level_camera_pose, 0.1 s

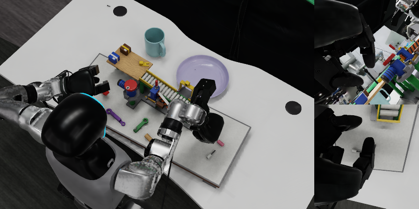R 144 1244 662, -29 83 47, 94 35 -5, 27, tips -10 66 131, -8 103 129, -48 45 62. L -178 1201 789, 47 52 71, -88 24 41, 25, tips 5 -73 130, 6 -102 130, -40 -46 63. Camera 1383, 0 86 50, 100 0 0
R536811415471583547594535495027t500500500i500500500m500500500 L456800447547552571412524541025t500500500i500500500m500500500

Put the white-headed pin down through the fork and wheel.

R541815409477584549590538478033i500499500 L455800447547552571412524541022t500501500i500499500
